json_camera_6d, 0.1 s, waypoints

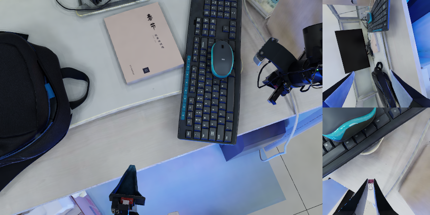R 280 -71 783, -34 6 94, 63 -73 27, 14. L -59 147 596, 8 -80 59, -7 59 81, 85. Camera 795, 0 -33 -94
{"right": {"position": [0.280, -0.071, 0.783], "rotation": [-0.696, -0.686, -0.213, 0.631, -0.726, 0.275], "gripper": 0.014}, "left": {"position": [-0.059, 0.147, 0.596], "rotation": [0.994, 0.106, 0.008, -0.069, 0.588, 0.806], "gripper": 0.085}}

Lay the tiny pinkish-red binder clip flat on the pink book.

{"right": {"position": [0.269, -0.078, 0.759], "rotation": [-0.699, -0.684, -0.208, 0.630, -0.727, 0.272], "gripper": 0.000}, "left": {"position": [-0.060, 0.147, 0.597], "rotation": [0.994, 0.105, 0.008, -0.069, 0.587, 0.807], "gripper": 0.085}}
